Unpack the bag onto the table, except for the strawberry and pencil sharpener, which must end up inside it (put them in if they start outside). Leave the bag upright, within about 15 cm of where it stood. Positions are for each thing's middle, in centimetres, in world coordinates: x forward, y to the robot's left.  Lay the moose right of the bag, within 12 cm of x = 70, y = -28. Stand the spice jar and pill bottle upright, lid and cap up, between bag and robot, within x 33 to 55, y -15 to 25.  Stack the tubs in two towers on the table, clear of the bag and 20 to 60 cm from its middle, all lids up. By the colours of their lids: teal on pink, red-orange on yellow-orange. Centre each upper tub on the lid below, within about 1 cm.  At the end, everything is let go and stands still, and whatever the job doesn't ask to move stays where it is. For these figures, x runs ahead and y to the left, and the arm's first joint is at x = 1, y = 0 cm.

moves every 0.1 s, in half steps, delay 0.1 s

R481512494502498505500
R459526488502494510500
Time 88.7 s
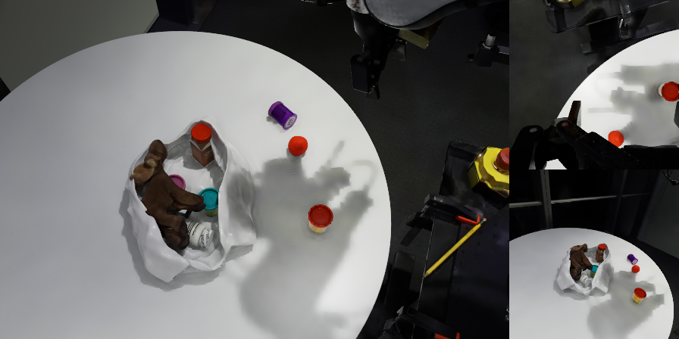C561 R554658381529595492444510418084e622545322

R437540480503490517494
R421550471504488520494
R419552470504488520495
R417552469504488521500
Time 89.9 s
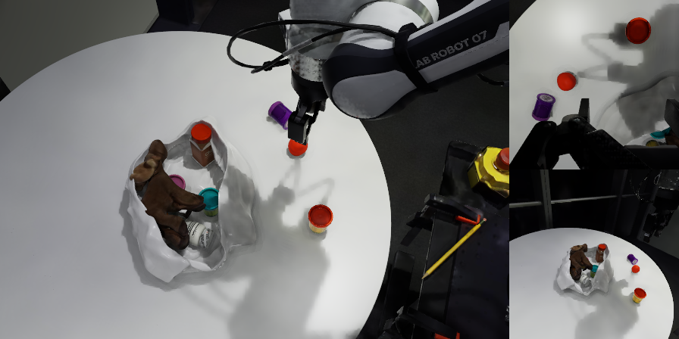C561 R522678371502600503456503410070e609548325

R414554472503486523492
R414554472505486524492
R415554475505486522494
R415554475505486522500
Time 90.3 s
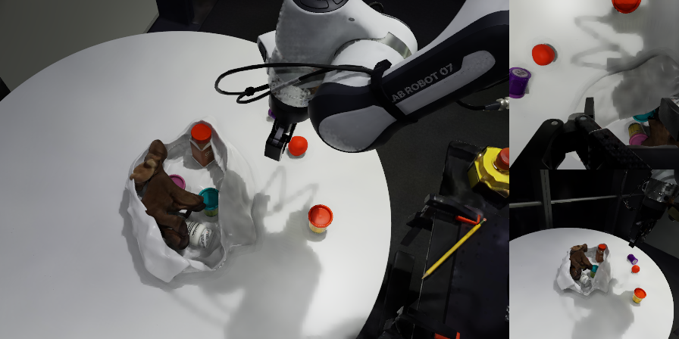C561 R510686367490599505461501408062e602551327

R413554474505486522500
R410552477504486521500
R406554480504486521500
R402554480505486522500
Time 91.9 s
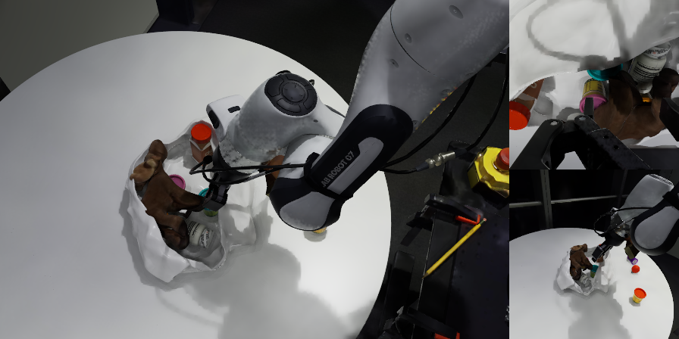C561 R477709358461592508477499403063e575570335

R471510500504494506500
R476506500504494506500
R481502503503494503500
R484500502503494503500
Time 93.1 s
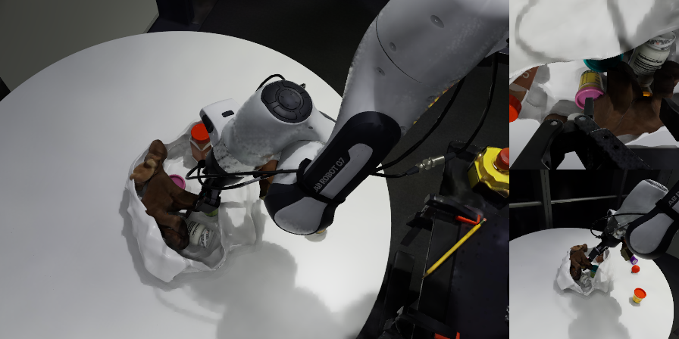C561 R473710357457590508480499402063e572573336

hold
R491518505
R479538508
R467560509500502500500
R458578510
R453582507500504500500
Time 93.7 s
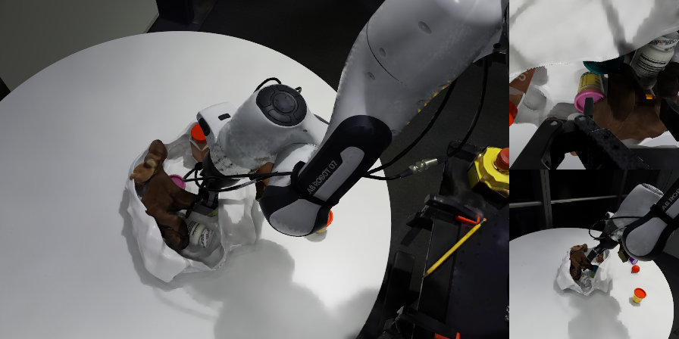C561 R471714358457590508480499402063e569576336

R448582503
R442560507
R439538514
R451518515500506500500
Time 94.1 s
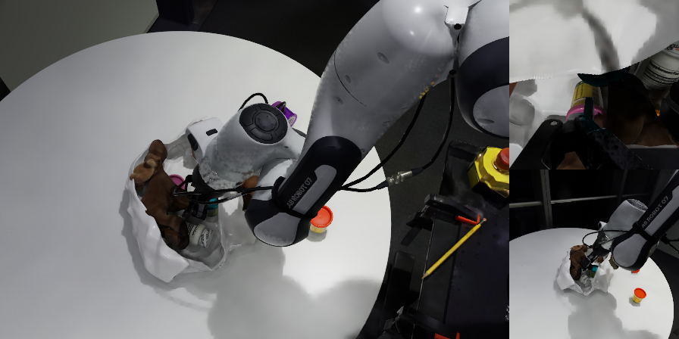C561 R465725358458590508481500402063e563586337

R469508515500506500500
R487504509499506497500
R497504503497506497500
R501502503497506497500
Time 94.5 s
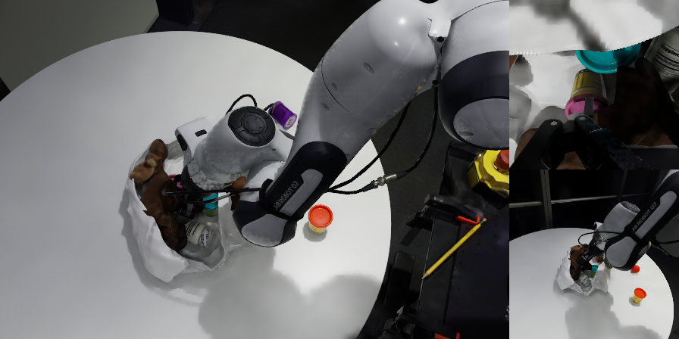C561 R460726359456589509481500402063e560590337

R502502501497506497500
R502502501497506497460
R502502501499504497460
R502500501499504497460
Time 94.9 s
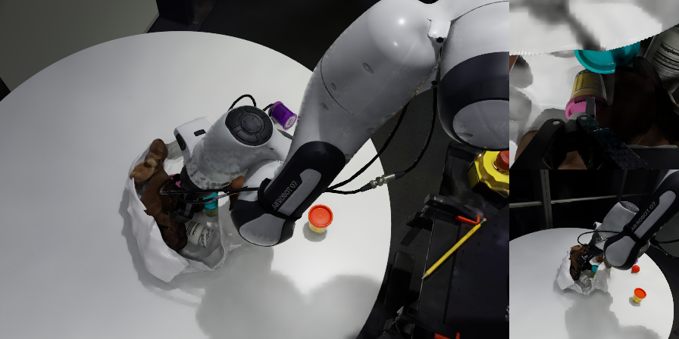C561 R459727359457590509480499402055e560590337

R505500504501502498460
R505502504501502498460
R505502504500500500460
R505500504500500500460
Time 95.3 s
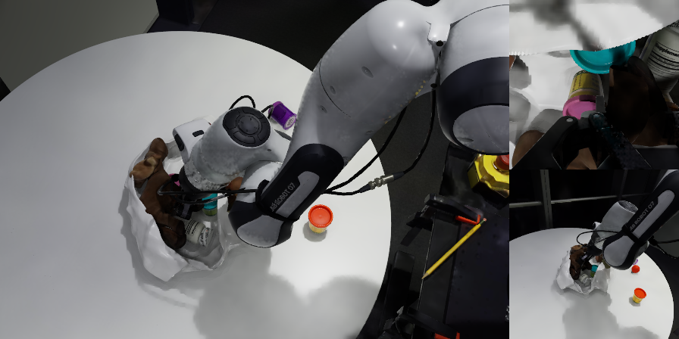C561 R459727359457590509478500402043e560590336

R505500504
R505500502
R505500502
R505500502
R512484503497500483490
R519470502492500468490
R532452506491500465490
R542440510493500471490
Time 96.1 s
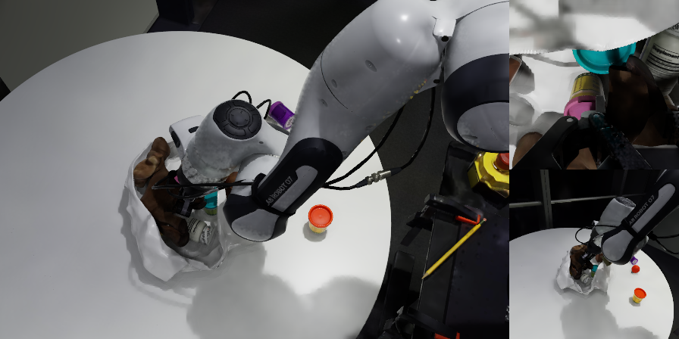C561 R461726360465593508478500402043e561588336

R538426508496498480490
R531420505497498488490
R527412503499498493490
R527406503501498494490
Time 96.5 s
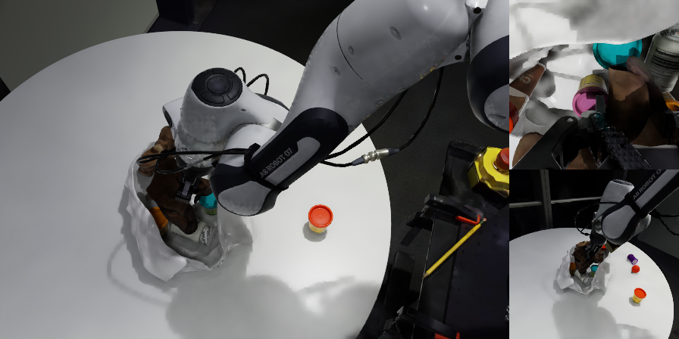C561 R465718364476597506476500403043e565581336

R535404533501500492490
R544402564504502491490
R546416582504502491490
R545432586504502491490
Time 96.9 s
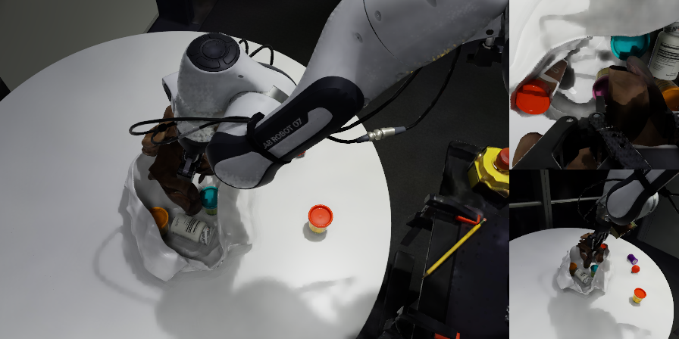C561 R469706371480598507473501404043e570575336

R540448582504502491490
R525464553504498495490
R516472553504498495490
R513474559505498494490
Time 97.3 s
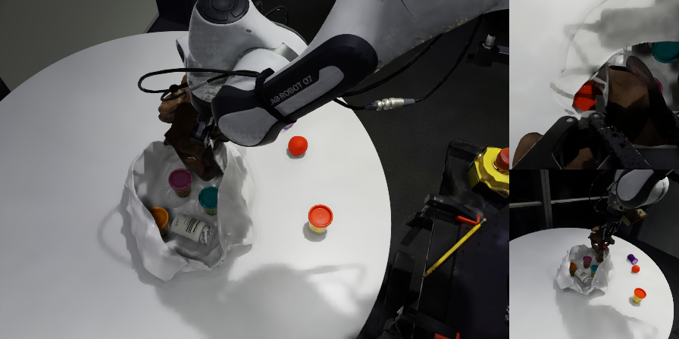C561 R476699384485598509469504405043e575571339

R517474574505498494490
R510476561504498495490
R509482568505498494490
R509488572505498494490
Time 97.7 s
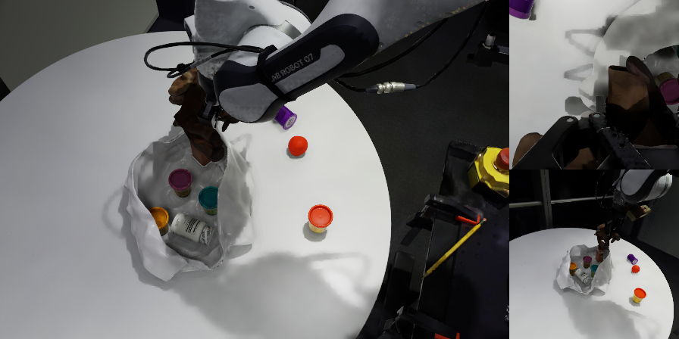C561 R480697394488599510466505406043e576571341

R511492584506498492490
R503496567507496494490
R502504573507498494490
R501512575505498494490
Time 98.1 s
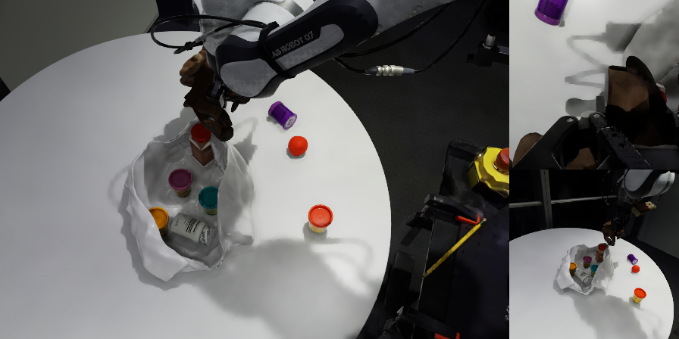C561 R484696404492599511464508407043e576572344

R503516585506498492490
R499512570505496494490
R498522574507498494490
R498530574507498494490
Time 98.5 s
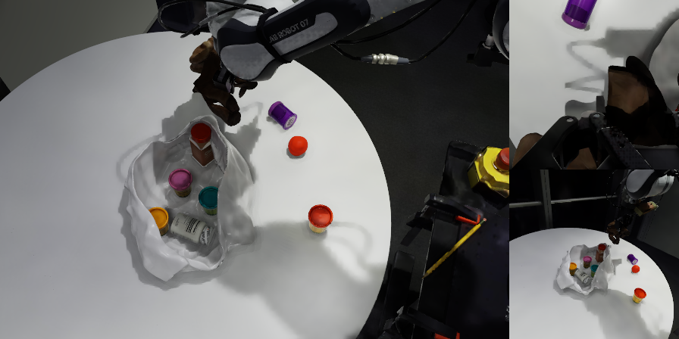C561 R488698415496599512462510408043e575576348

R501538581506498492490
R496532566505498494490
R494544563505498494490
R493556560508498493490
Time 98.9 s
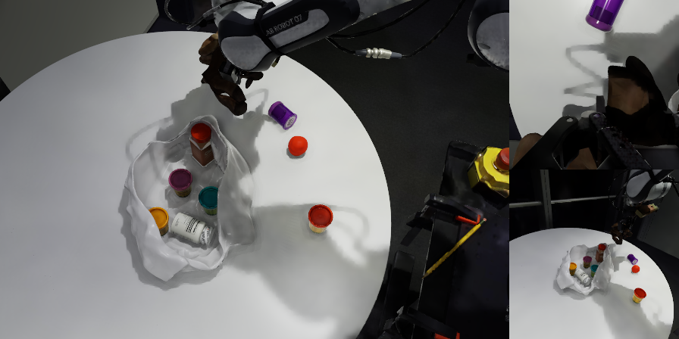C561 R491703425499599514459512409043e573581352

R494568563506498492490
R489556550507498494490
R487564543507500494490
R484572536508500493490
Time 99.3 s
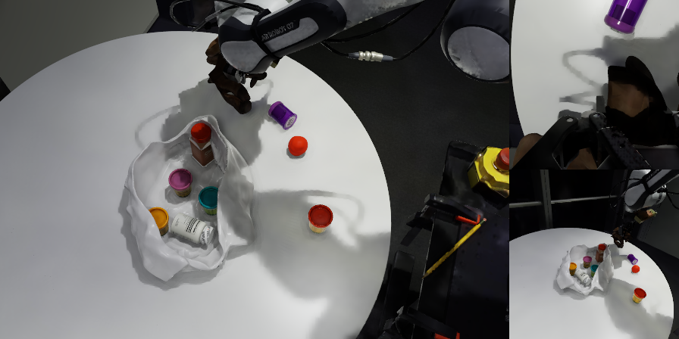C561 R494711432503599515458515410043e570589355

R483576532508502493490
R481562527507502494490
R479558521506500496490
R479548517505500498490
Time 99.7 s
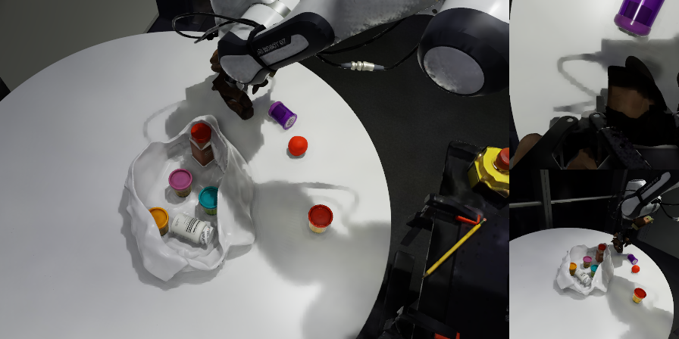C561 R494722435507599516457517411043e567597358

R478542514505500498490
R479536512505500498490
R480532511507498499490
R482526510
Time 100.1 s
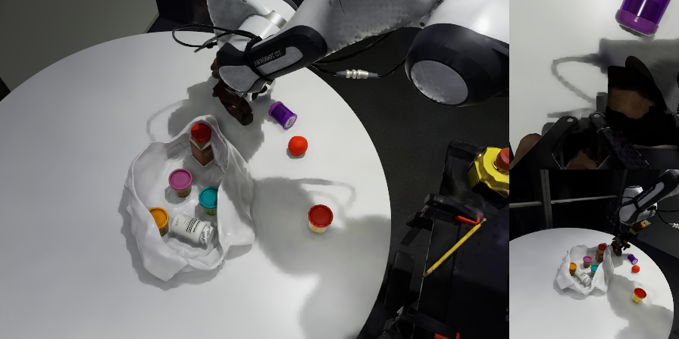C561 R494728435508598516457518411043e565603359

R482522510
R481520509
R480520511
R478520510505498502490
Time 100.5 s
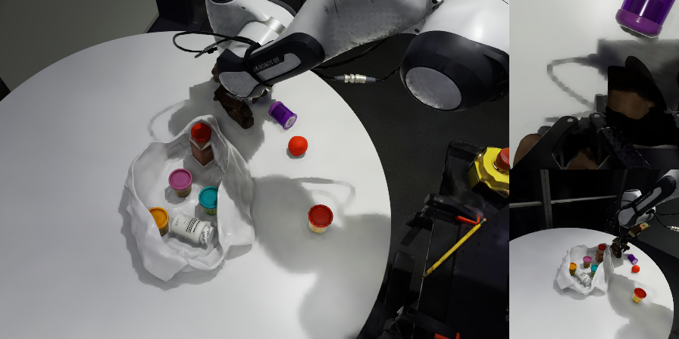C561 R494732435509598516457518411043e565605359

R478516510505498502490
R478512510505498502490
R481506509505498502490
R481502509505500502490
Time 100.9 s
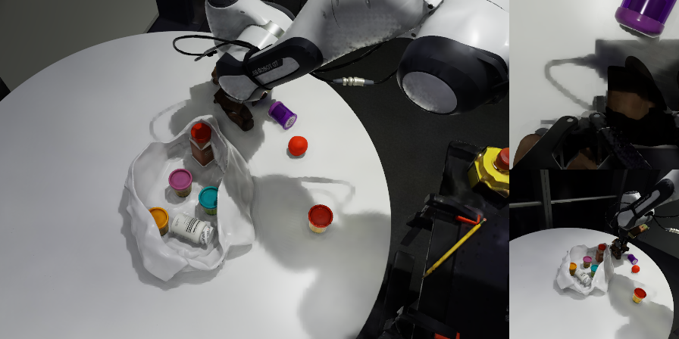C561 R494734436509598516458518411043e564607359

R481502509505500502490
R481500509505498502490
R484502506
R488504503
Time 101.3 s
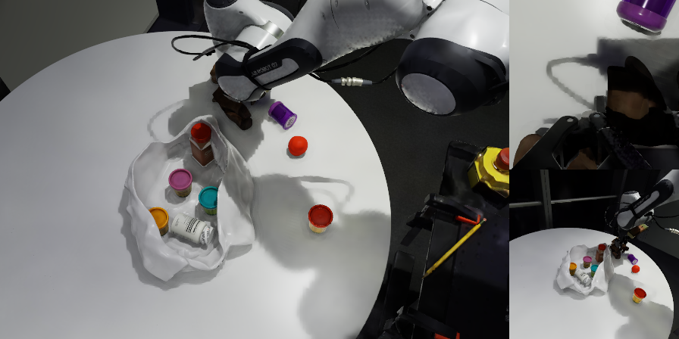C561 R493734436509598517458519412043e564608359

R491504500
R492502499
R496500498
hold
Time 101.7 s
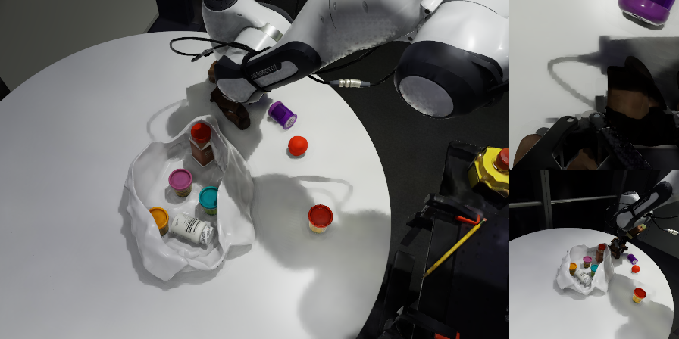C561 R492734437508598518458520412043e564609360

hold
hold
hold
R503500499500500500518
R503500499500500500518
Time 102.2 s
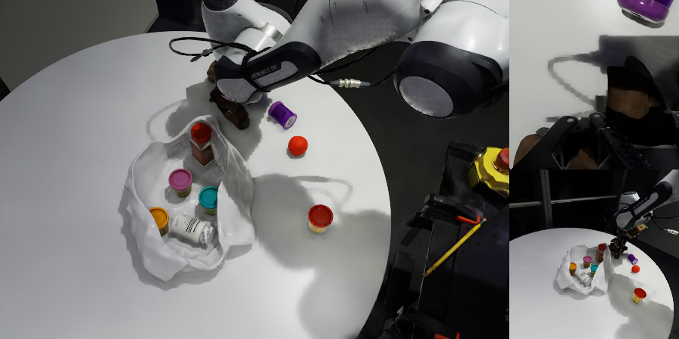C561 R492734437508598519458520411043e564609360

R503500499500502500518
R503500497500502500511
hold
hold
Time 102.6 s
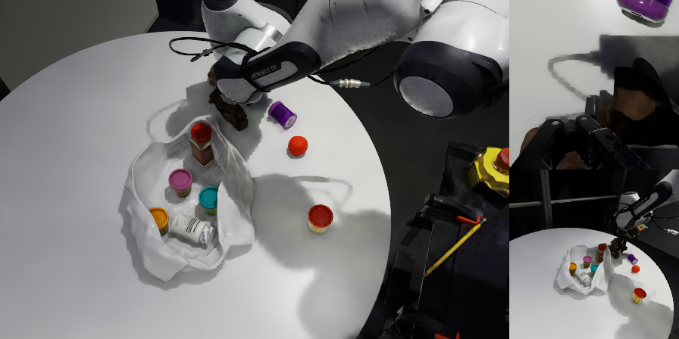C561 R491734437508598519458520412060e564609360

hold
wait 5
R511476490
R522456479
R528430471
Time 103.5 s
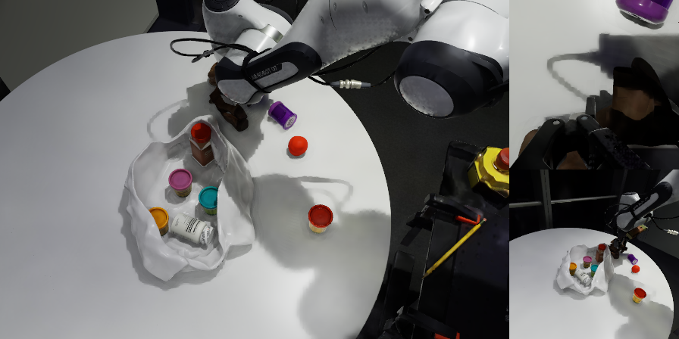C561 R492734437508598519457520412060e564608359

R529408465
R522392466
R514386469
R500500500500500500500
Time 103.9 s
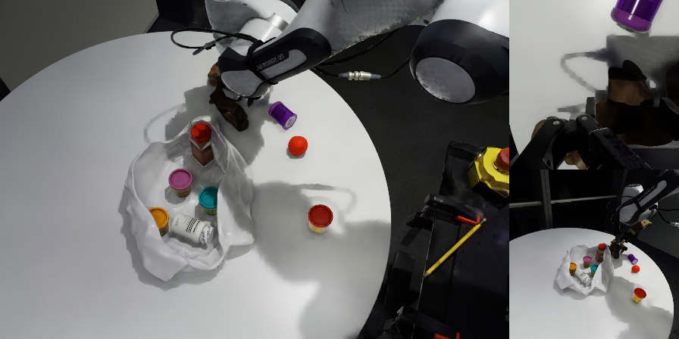C561 R493723434506598519457520412060e566599357

R500500500500500500500
R503522503
R499514506
R497504507
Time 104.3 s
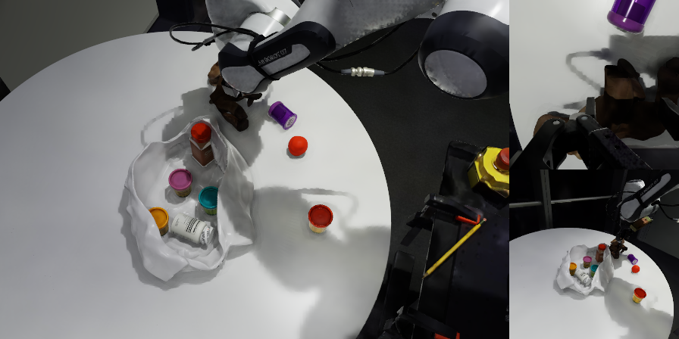C561 R493721432506598519457520412060e566595356

R496502509
R496502509
R497502507
R497502507
R497502507
R497502507
R495502506
R496502505
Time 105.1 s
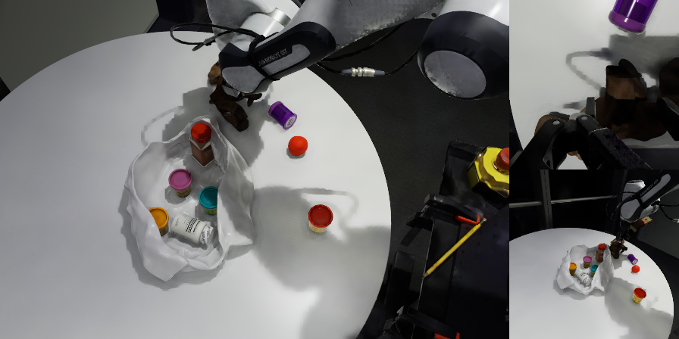C561 R493721433506598519457520412060e566596356

R497502503
hold
hold
hold
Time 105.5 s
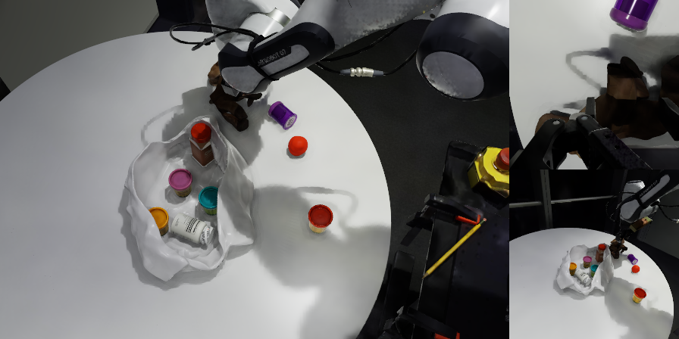C561 R493721433506598520457520412060e566596356

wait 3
R496478489
R494458480
R480436452496488500500
R469420422492478499500
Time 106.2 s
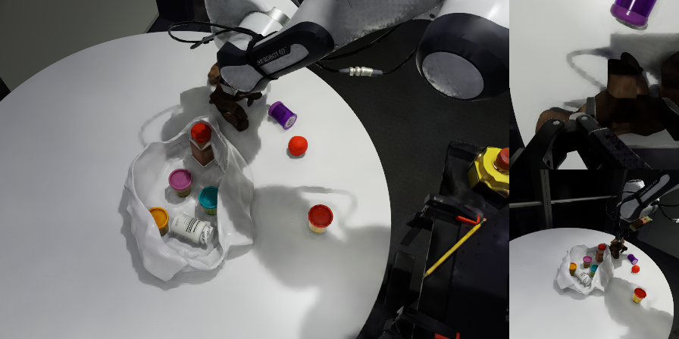C561 R491720434505598520457520412060e566596356

R464426400488472497506
R469440389486470496506
R475456390487470494505
R480470392487470494500
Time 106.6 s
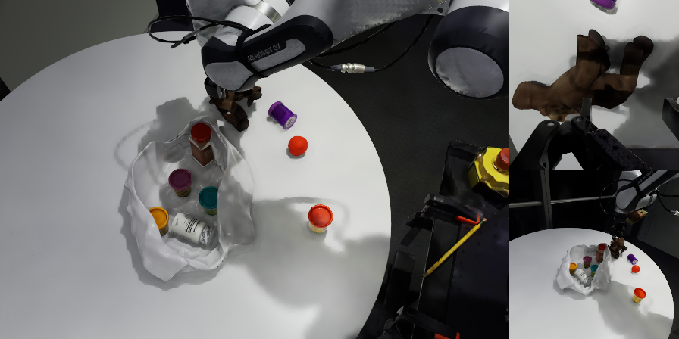C561 R482711423501599517467517407066e567591352

R480478394489470495500
R479482396489470495500
R478486398489470495506
R478486398489470495506
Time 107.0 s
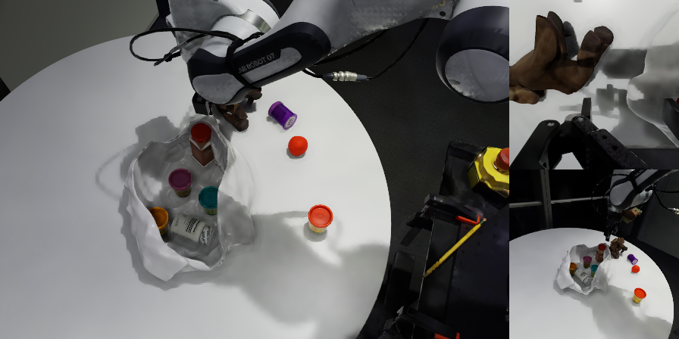C561 R475710410499599513479512403067e566589349

R477488400491470496500
R474490401491468496500
R472492402491468496500
R471496404492468494500
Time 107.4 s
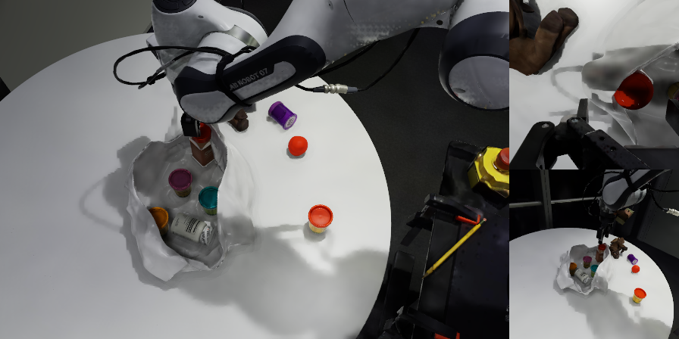C561 R469710396498600508492508401072e565589347

R471500413492470494500
R473504424494474495500
R473508438493476497500
R476512450495480498500
